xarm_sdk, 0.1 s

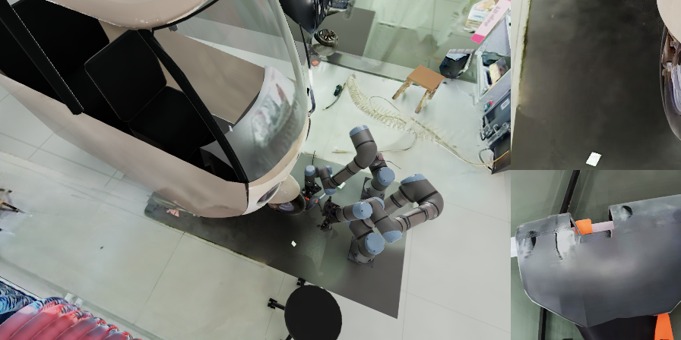R 436 -70 35, -21 15 -97, 58 82 -1, 48. L 369 311 563, 47 1 -88, 2 -100 1, 87. Camera 517 887 1934, 19 -46 -87, -93 -37 0
right.set_servo_cartesian([436.1, -70.0, 34.5, -179.7, -15.0, 144.7])
right.set_gripper_position(468)
left.set_servo_cartesian([369.2, 311.3, 562.6, 179.6, -28.0, 1.6])
left.set_gripper_position(844)

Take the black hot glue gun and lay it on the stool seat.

right.set_servo_cartesian([384.0, -72.2, 51.2, -179.8, -14.9, 144.6])
right.set_gripper_position(76)
left.set_servo_cartesian([367.9, 305.1, 563.7, 178.8, -26.5, 3.4])
